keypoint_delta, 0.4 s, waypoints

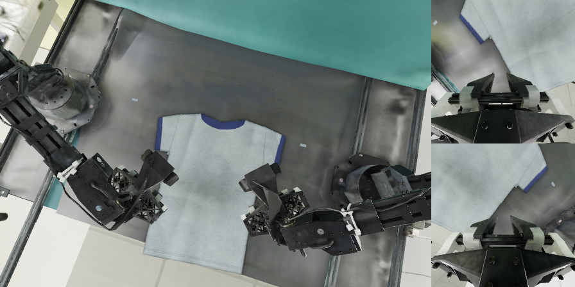R 140 700 4, -1 97 25, 89 -11 44, 31. L -175 701 44, 6 96 26, 73 13 -67, 31. Camera 804, 1 97 23, 100 -1 0

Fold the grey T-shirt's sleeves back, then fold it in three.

R530526609510505484530508435 L516527624484505484452507447
